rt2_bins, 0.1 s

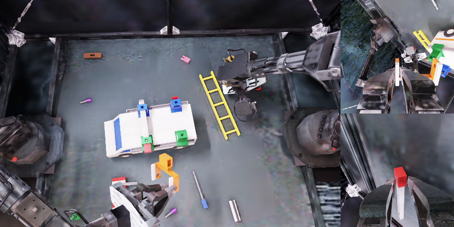R 196 -299 20, 12 -68 -73, 6 74 -68, 15. L -163 24 255, 37 -80 -48, 52 60 -60, 5. Camera -188 29 822, 34 -2 -94, -3 -100 1

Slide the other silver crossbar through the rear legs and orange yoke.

0 128 130 129 129 128 129 166 128 128 128 128 128 128 255
